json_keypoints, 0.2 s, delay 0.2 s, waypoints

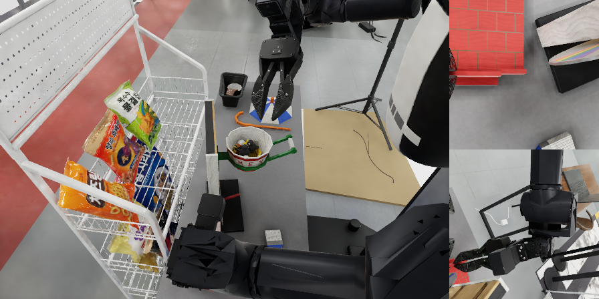R 405 116 393, 14 83 -54, 91 -32 -26, 25. L 490 312 58, -13 -31 -94, -98 18 8, 5. Camera 433 588 763, 9 -69 -71, -99 -13 -1
{"right": {"points": [388.2, 16.9, 458.0, 384.4, 123.7, 399.0, 425.6, 109.0, 387.2]}, "left": {"points": [505.3, 348.3, 171.5, 477.3, 313.9, 59.3, 502.1, 309.3, 57.3]}}

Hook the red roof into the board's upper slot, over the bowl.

{"right": {"points": [388.7, 16.2, 457.1, 384.5, 123.3, 398.4, 426.6, 108.2, 386.2]}, "left": {"points": [413.4, 411.9, 258.6, 428.2, 366.3, 148.2, 446.8, 362.2, 154.1]}}
